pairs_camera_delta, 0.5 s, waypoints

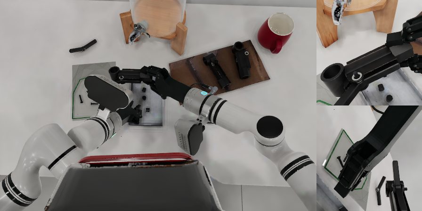R -28 -77 723, -75 -42 51, -14 -66 -74, 30. L -67 3 759, 29 -23 93, 86 48 -15, 16. Camera 796, 0 -29 -96

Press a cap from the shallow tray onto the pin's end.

R: position x=+25 y=-14 z=-18 rotation rx=+4.2 ry=-0.9 rz=+4.1 grip=-30 | L: rotation rx=+0.1 ry=-0.2 rz=+0.2 grip=+1
